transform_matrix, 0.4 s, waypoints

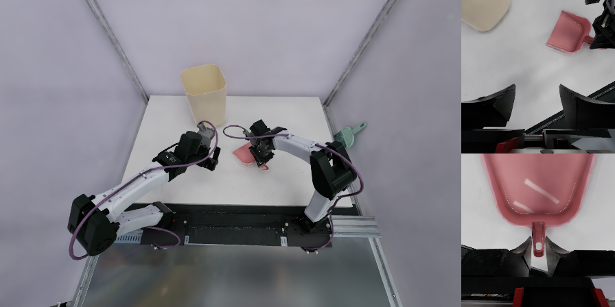R 282 -123 43, 18 14 -97, 57 -82 -1, 26. L 258 127 140, 64 -39 -66, -48 -88 5, 96. Camera -121 12 835, 50 2 -87, 2 -100 -1
right matrix: 0.803 0.567 0.181 0.282 0.551 -0.823 0.136 -0.123 0.226 -0.009 -0.974 0.043; gripper: 0.026
left matrix: 0.602 -0.476 0.641 0.258 -0.282 -0.878 -0.387 0.127 0.747 0.052 -0.663 0.140; gripper: 0.096

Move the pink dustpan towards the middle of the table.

right matrix: 0.798 0.572 0.187 0.284 0.555 -0.820 0.140 -0.122 0.234 -0.008 -0.972 0.043; gripper: 0.000
left matrix: 0.602 -0.476 0.641 0.258 -0.281 -0.878 -0.388 0.127 0.748 0.053 -0.662 0.140
